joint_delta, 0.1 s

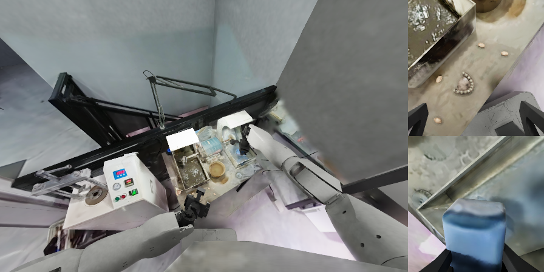R joints -44 -25 54 46 28 -27 79, 646 -241 127, -20 6 -98, 95 -23 -21, 38. L joints 5 50 -68 -118 61 23 -47, 305 80 150, 53 -23 -81, -40 -92 0, 89. Torso joints -108. Base. Camera 159 59 935, 63 -1 -78, 0 -100 1

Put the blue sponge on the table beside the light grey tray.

R500498502504501502502486 B500500500
